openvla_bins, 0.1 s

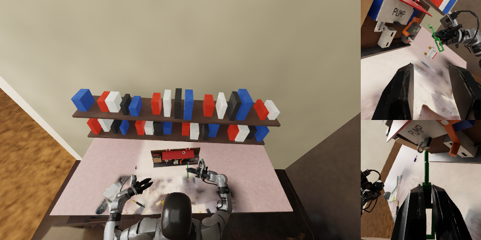R 52 332 918, -89 -12 43, 39 25 88, 8. L -186 381 848, 86 -36 37, 45 16 -88, 36. Camera 1021, 3 -70 -72

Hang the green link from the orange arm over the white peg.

131 127 129 125 135 123 0 124 127 126 132 121 128 117
